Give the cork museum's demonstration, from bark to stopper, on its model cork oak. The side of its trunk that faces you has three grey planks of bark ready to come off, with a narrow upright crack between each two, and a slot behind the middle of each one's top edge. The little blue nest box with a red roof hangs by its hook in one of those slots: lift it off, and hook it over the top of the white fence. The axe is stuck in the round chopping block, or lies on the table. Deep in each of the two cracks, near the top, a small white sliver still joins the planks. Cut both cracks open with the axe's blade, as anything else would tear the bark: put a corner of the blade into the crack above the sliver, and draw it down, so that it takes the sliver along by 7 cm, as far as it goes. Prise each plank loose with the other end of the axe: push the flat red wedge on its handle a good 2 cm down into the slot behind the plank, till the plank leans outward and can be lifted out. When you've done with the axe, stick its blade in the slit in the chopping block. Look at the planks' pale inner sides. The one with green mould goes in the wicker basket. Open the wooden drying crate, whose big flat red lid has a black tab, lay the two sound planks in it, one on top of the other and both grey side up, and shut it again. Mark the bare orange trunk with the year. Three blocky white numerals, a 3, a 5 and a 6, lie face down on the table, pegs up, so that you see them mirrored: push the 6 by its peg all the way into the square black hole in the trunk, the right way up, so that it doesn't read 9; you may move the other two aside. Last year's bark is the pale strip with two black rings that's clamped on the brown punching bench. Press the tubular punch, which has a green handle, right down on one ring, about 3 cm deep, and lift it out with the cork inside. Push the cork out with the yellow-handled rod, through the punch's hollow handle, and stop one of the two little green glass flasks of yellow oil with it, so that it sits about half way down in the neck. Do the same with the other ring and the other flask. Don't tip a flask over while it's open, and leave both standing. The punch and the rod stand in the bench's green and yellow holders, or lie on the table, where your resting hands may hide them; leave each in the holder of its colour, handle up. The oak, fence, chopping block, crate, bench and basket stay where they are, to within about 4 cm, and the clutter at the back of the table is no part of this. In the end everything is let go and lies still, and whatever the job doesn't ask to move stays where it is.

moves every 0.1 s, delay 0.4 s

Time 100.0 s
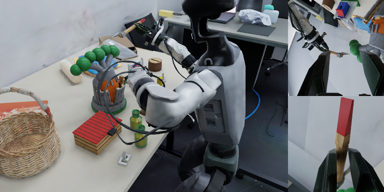C533 R490584516415461535478587543014e560624475 L496603439500531595412544486038e509576353

R523526533473528498490
R526528525473528499490
R528528520473528500490
R530530511473528500490
R533529506474527500490
